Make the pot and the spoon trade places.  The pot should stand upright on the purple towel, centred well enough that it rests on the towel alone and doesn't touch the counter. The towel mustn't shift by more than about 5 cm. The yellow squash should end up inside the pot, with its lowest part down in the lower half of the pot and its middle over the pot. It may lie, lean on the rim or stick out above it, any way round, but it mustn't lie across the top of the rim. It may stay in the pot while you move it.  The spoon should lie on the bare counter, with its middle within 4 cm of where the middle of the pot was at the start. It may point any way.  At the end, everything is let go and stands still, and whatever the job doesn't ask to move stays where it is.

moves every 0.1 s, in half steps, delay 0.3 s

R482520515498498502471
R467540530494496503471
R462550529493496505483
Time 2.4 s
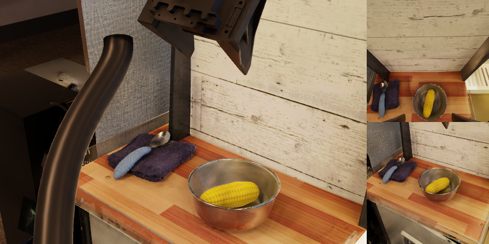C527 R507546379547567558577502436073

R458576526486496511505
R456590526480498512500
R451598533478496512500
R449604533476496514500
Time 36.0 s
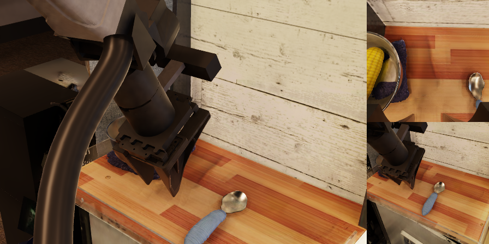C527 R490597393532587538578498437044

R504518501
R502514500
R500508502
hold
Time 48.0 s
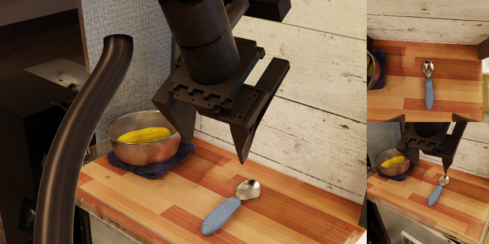C527 R507573378528587539581500441074

hold
R482508523503506504460
R463512547505512507460
R464512549505516507465
R459516556508524511487
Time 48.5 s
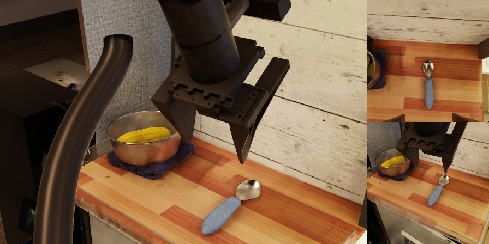C527 R507573378528587539581500441066

R460522562509532515506
R458524562509532517500
R455526567511534516500
R453526569511534514500
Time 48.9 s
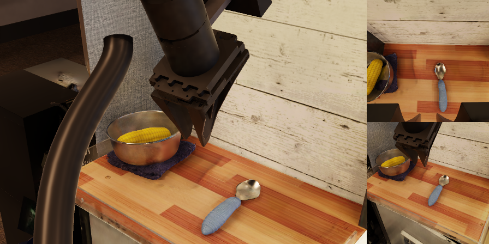C527 R501573386528587541578504438024

R455524569509532515500
R467538567506526511500
R482548560503520508500
R490554548501516506500
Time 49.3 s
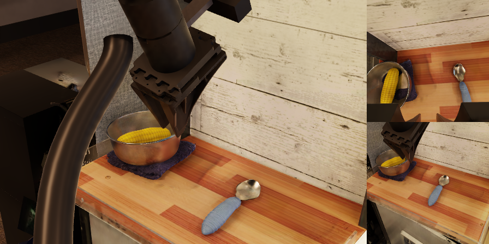C527 R493576396527586542570512430024

R498554533499512504500
R502546526499510504500
R505542519496506503500
R503540516496504503500
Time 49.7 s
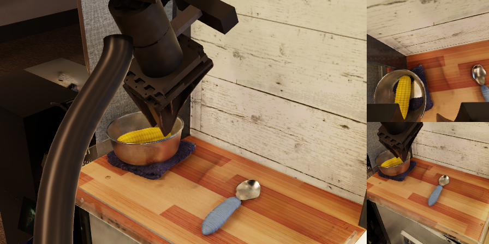C527 R490580404528586543565516426024

R502534514
R502530512
R502532510
R504534510
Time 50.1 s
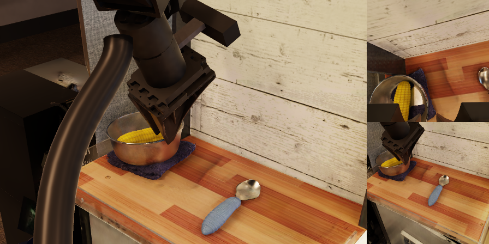C527 R491585408528586542563516424024

R504534510
R501530506
R501524504
R501520504
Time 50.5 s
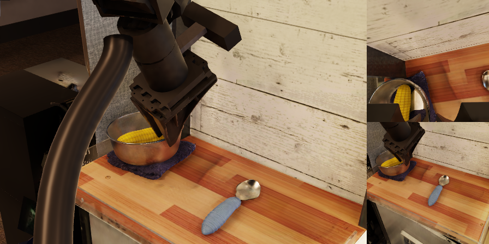C527 R491587409529586543563517424024

R501518504
R501518504
R500516500
R500510500
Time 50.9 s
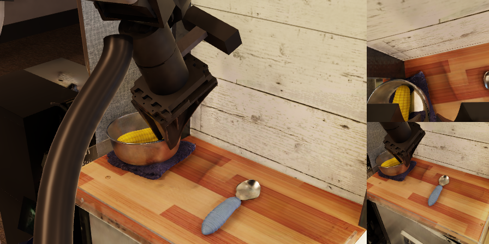C527 R492589410528586542563516424024

R500504500
hold
hold
hold
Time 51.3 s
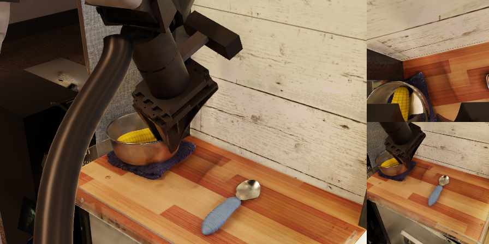C527 R492590410528586542562516424024

hold
R498502498500500500476
R498502498500500500476
R498502498500500500490
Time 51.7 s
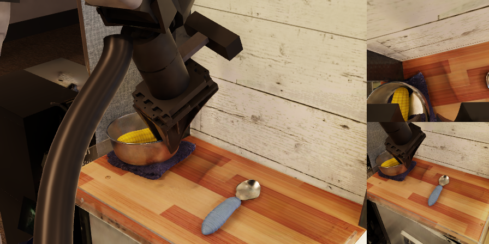C527 R492591410528587541562516423024

hold
R498502498
hold
R499470504506500497498
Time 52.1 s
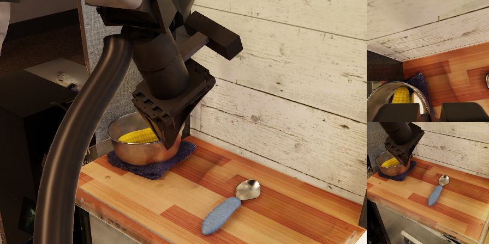C527 R492590410529586541562516423002

R500438510513500496498
R494428503513500496498
R489418496511500496498
R489430498511500496498
R492448503510500496498
R494464503508500499498
R494472499504500499498
R494474499
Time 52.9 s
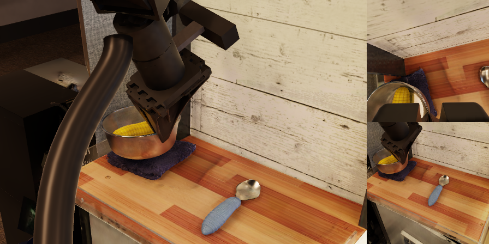C527 R490586408529586541562516423002

R494474501
R496472503506500499498
R496472501506500499498
R496472503506500499498
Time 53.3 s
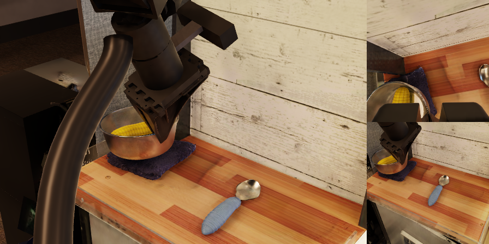C527 R490586407529587540561516423002

R496472503508498499498
R499472504508498499498
R499476504506498499498
R498488502
hold
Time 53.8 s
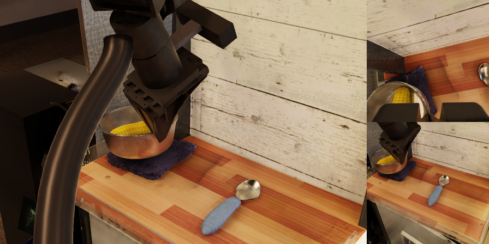C527 R489586407529587540561516422002

hold
hold
hold
hold
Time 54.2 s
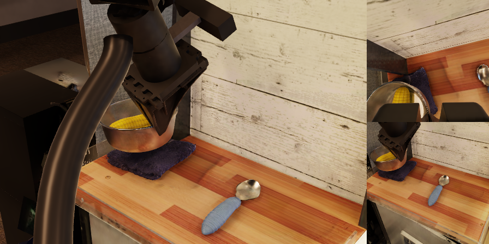C527 R489583407530586542561517423002

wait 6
R502516502
R505528503
R504532501496500501498
R503544493492500503498
R502552489490500504498
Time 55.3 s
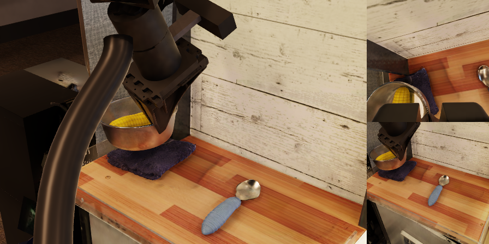C527 R490582408530585544562518423002

R502556489489500504498
R500558488489500504498
R500560486489500504498
R500560486489500504498
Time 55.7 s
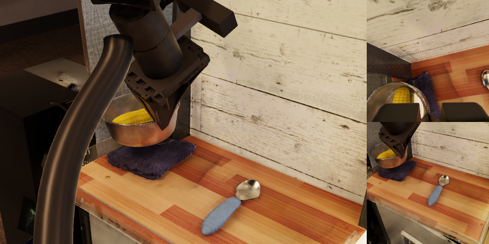C527 R490582410530584546562519424002

R499560480487500504498
R496560478487500504498
R496554476487500504498
R496552476489500504498
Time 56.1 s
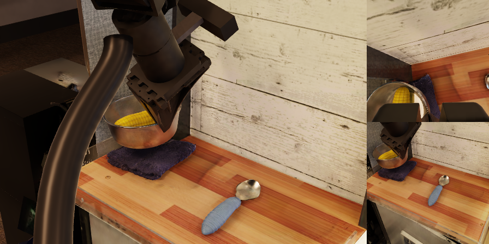C527 R491584412530583546562519424002

R496550476487500504498
R496550474487502504498
R496542478489502504498
R499526484492502503498
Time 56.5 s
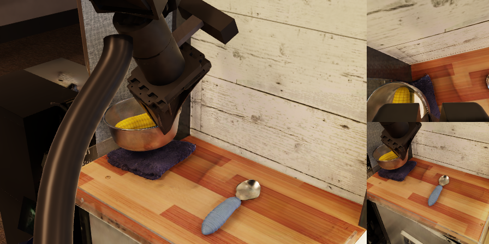C527 R491585412530584546562519424002

R503508493
R503506495
R503506495
R501506496
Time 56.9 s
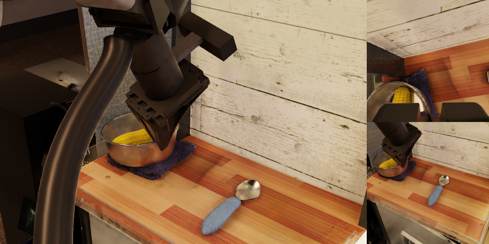C527 R490590409528586542562517423002

R502504498
R502504498
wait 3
R500502498500500500529
R500502498500500500529
R500502500500500500523
R501496504
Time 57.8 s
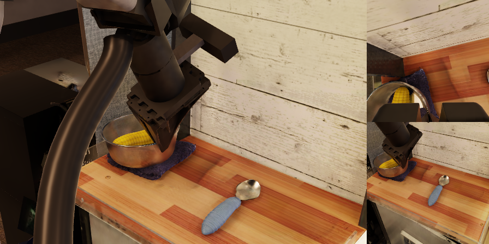C527 R490591409528586542562517423005

R501492504
R501492504
R501492504
R501492504
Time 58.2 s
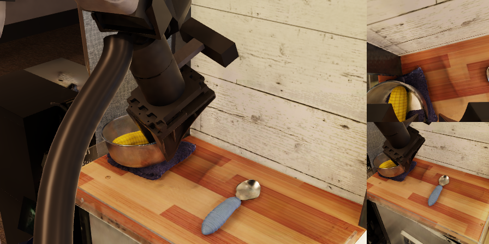C527 R490592408528587541562516423031

R504460513510500496500
R510428525517500493500
R512410522519500493500
R512392522519500491500
R512378512519500493500
R510376498515500493500
R503396483511500494540
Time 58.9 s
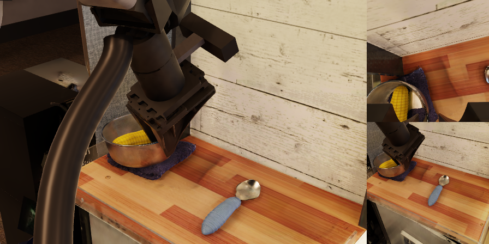C527 R490589408528587541562517423031

R498416478509498494540
R496436476506496497529
R497448480504496497508
R497454484
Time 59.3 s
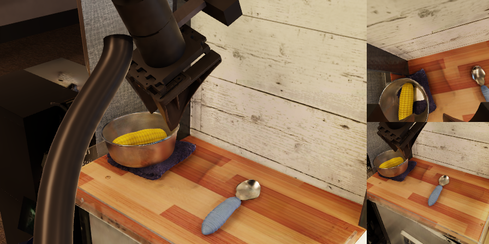C527 R490577406529586543561518423055

R498456488506498497500
R496458489506498497500
R498464486
R498466488504498497500
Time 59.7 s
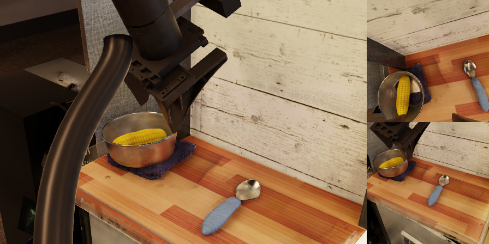C527 R489574401529587541561516422073

R495468485
R496472489
R499472494506496497500
R499474494
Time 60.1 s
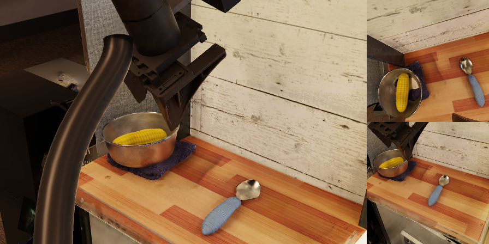C527 R489572399529587540560516422073

R499478494
R497478496
R497478496
R498480498
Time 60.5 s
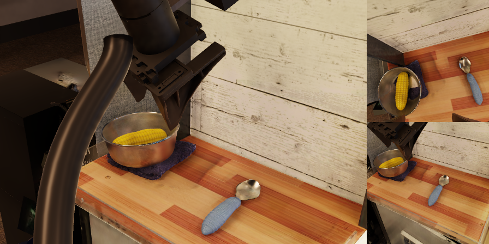C527 R489571398529587540561516422073

R500486500
R500494502
R500496502
R501496504
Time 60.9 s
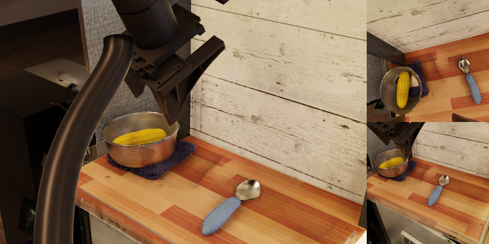C527 R488569397529586541562516423073

R501496504
R501496504
R501496504
R501496504
R501496504
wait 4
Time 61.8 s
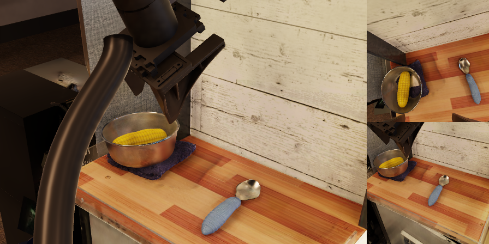C527 R488568398529586542562516423073

hold
hold
hold
hold
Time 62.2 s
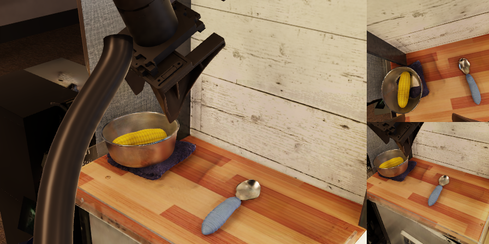C527 R488568398529586542562517423073

hold
hold
hold
hold
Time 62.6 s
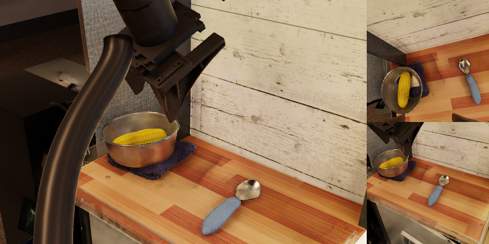C527 R488568398529586542562517423073

hold
hold
hold
hold
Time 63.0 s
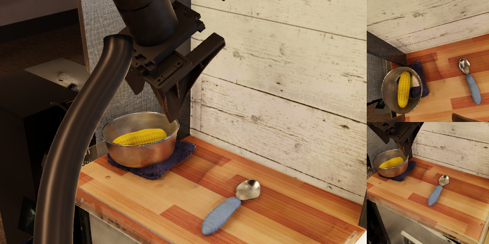C527 R488568398529586542562517423073

done
